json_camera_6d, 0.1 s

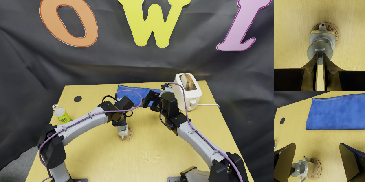R 71 58 809, -37 -44 82, 85 19 49, 87. L -94 193 833, 2 24 97, 100 -3 -1, 8. Camera 885, -2 -65 -76
{"right": {"position": [0.071, 0.058, 0.809], "rotation": [0.371, -0.877, -0.306, 0.850, 0.188, 0.492], "gripper": 0.087}, "left": {"position": [-0.094, 0.193, 0.833], "rotation": [-0.028, -0.969, 0.245, 0.999, -0.032, -0.013], "gripper": 0.008}}

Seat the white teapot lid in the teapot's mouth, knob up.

{"right": {"position": [0.072, 0.058, 0.809], "rotation": [0.371, -0.876, -0.307, 0.851, 0.189, 0.490], "gripper": 0.087}, "left": {"position": [-0.092, 0.191, 0.835], "rotation": [-0.044, -0.975, 0.218, 0.999, -0.049, -0.021], "gripper": 0.000}}
